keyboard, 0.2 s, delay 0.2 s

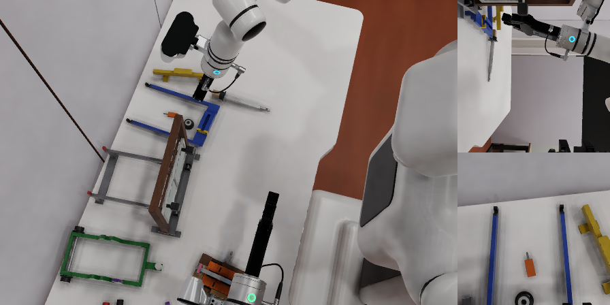R -65 889 503, -27 96 10, 37 0 93, 15. L 76 760 211, 29 0 96, 0 -100 0, 20. Camera 949, 0 93 37, 100 0 0

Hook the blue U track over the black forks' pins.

R> a7 f7 w3 x1
